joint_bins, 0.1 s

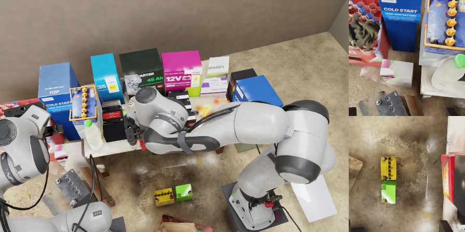R joints 21 -19 32 -139 10 122 -39, 260 14 611, 1 -1 -100, 99 -10 2, 88. L joints 5 -64 5 -162 1 127 7, 352 399 741, 48 0 -87, 0 -100 0, 88. Camera -267 81 1669, 51 -15 -85, -29 -96 0

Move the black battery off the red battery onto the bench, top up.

127 133 124 137 124 125 125 255 128 128 128 128 128 128 128 255
